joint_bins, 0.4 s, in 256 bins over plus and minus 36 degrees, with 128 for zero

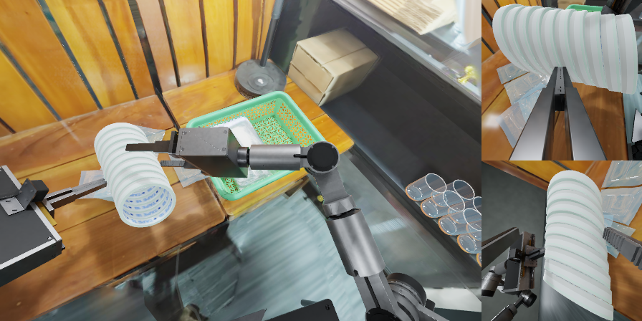R joints 138 -117 -81 -58 38 68 11, 525 131 171, 36 88 -31, 12 -37 -92, 92. L joints -110 -49 118 -122 -63 55 16, 499 234 143, 47 -72 -51, -84 -54 -1, 0. Camera 286 68 559, 44 -23 -87, -26 -96 12

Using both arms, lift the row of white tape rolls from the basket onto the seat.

126 122 124 135 125 116 127 255 140 140 114 128 110 123 143 0
